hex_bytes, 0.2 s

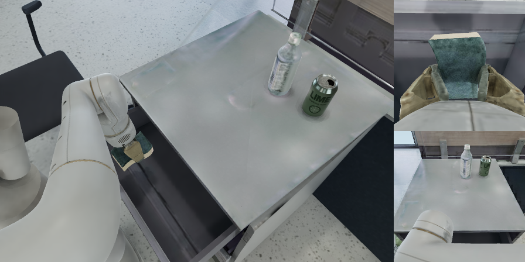R -188 723 425, 10 99 9, -60 -1 80, 58. Camera 669, 0 83 56, 100 0 0

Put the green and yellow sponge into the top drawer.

8048068F1800802800E23
